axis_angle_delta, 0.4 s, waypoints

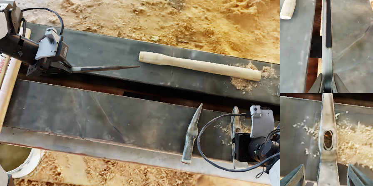R 250 -313 64, 40 6 -91, 14 -99 -1, 50. L 361 182 98, 2 -80 -59, -100 -4 2, 12. Camera 0 2 862, 39 -2 -92, 14 -99 9

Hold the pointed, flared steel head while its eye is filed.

right position: 0.0 -0.2 -4.6; rotation: -0.86 -0.44 -0.25 0.4; gripper: 5.0
left position: 0.0 0.0 0.0; rotation: -0.94 0.30 0.19 0.1; gripper: 0.0
